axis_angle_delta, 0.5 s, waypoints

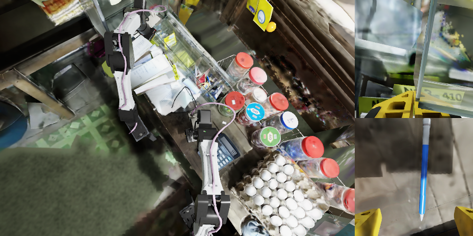R 244 66 59, 5 18 -98, 95 -30 -1, 70. L 341 673 51, 34 12 -93, 28 -96 -3, 0. Camera 96 18 955, 12 18 -98, 84 -54 0

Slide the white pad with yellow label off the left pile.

right position: 1.2 1.1 -2.1; rotation: -0.07 -0.10 -0.99 2.5; gripper: 4.8
left position: -0.3 -0.1 -1.3; rotation: -0.30 -0.87 -0.39 0.4
